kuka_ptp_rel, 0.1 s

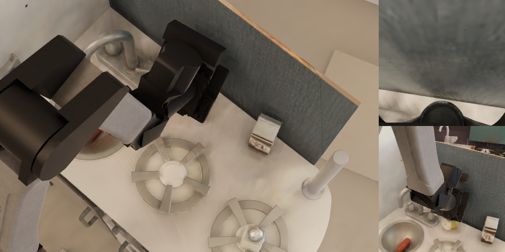R joints -1 119 42 35 -6 -5, 416 9 54, 74 10 -66, 12 -99 0, 61. Camera 96 -246 1054, 25 20 -95, 63 -78 0

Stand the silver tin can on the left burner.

PTP_REL {A1 -1.07, A2 -5.33, A3 -4.37, A4 -0.84, A5 1.22, A6 1.06}
GRIP(54.4)
